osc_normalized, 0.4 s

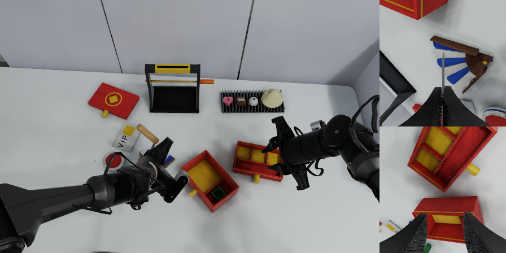R 322 -216 148, 19 39 -90, -88 -35 -33, 35. L 330 68 84, 58 -3 -82, -66 58 -49, 2. Camera 11 -37 827, 50 2 -87, 5 -100 0

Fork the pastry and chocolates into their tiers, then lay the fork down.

[0.032, 0.326, 0.046, 0.190, 0.175, -0.134, 0.30, -0.086, 0.090, 0.025, 0.179, -0.025, -0.229, 1.00]
